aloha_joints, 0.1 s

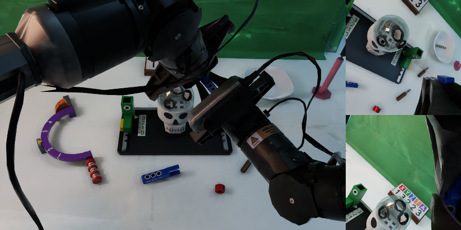R joints 42 96 -40 18 -54 -45, 376 -30 219, 89 46 -2, 39 -73 56, 16. L joints -47 101 -95 18 51 -88, 372 -12 246, 58 -27 -77, 39 -73 56, 7. Camera 17 30 537, 67 -1 -75, 1 -100 3
[-0.819, 1.769, -1.661, 0.311, 0.892, -1.544, 0.08, 0.739, 1.672, -0.690, 0.318, -0.935, -0.786, 0.16]

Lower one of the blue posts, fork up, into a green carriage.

[-0.819, 1.769, -1.661, 0.311, 0.893, -1.542, 0.00, 0.739, 1.672, -0.691, 0.318, -0.935, -0.786, 0.24]
